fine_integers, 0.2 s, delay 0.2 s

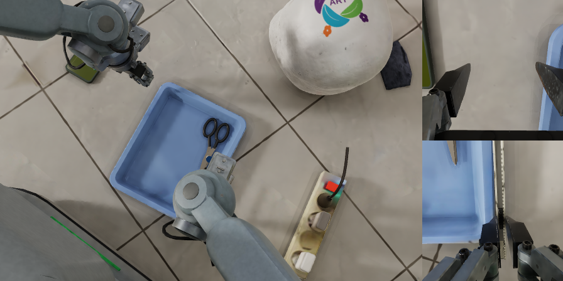R 215 -139 53, 0 1 -100, 17 -99 -1, 9. L 371 169 61, 7 1 -100, 11 -99 0, 67. Camera 157 -194 1102, 18 13 -98, 57 -82 0
21495,-13858,5343,-31242,-2638,36,917,37125,16912,6126,-31278,-1785,-1090,6650

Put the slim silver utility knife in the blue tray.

23148,-12157,5363,-31287,-2459,92,0,37829,21944,6161,-31282,-1435,-703,7607
